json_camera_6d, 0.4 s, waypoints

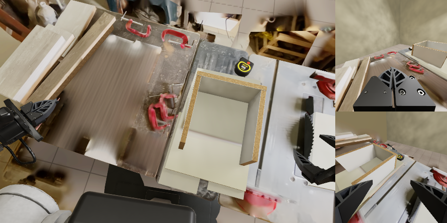R 388 97 591, -35 -50 79, 90 -42 14, 89. L -329 -26 629, 65 -56 51, 71 68 -17, 0. Camera 801, 0 -34 -94
{"right": {"position": [0.388, 0.097, 0.591], "rotation": [-0.262, -0.758, -0.598, 0.898, -0.418, 0.136], "gripper": 0.089}, "left": {"position": [-0.329, -0.026, 0.629], "rotation": [0.250, -0.472, -0.845, 0.714, 0.680, -0.169], "gripper": 0.000}}

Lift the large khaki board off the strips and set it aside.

{"right": {"position": [0.386, 0.097, 0.602], "rotation": [-0.281, -0.749, -0.601, 0.879, -0.452, 0.152], "gripper": 0.089}, "left": {"position": [-0.310, -0.026, 0.639], "rotation": [0.269, -0.461, -0.846, 0.677, 0.715, -0.175], "gripper": 0.000}}
